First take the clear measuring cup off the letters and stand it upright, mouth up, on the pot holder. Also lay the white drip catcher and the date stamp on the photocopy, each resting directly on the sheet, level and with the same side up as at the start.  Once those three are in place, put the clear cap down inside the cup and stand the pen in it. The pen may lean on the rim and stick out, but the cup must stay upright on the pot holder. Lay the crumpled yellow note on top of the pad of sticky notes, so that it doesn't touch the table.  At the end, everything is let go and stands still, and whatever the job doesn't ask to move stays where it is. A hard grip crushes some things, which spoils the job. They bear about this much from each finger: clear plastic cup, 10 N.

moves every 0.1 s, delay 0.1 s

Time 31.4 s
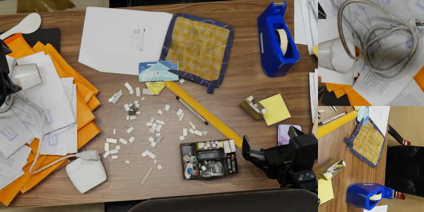C578 R567691274484558580598500520106e587630151 L412692309512599504466500594097e403632222

L497498500
hold
hold
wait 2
L502511503499500502500
L504522506499500503500
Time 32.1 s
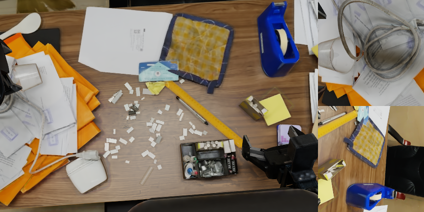C578 R567691274484558580598500520106e587630151 L411692309511599504466500594097e402630223

L506530504
L505532501499500501500e506502508
L502527500499500501487e502499507
L501519499499500501487
L500509500500500501479
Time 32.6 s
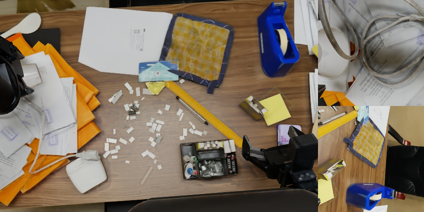C578 R567691274484558580598500520106e587630151 L412705311508600503465500594090e405632227

L502504500500500500486
L501501500500500500491
hold
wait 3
L502494501
L503489501
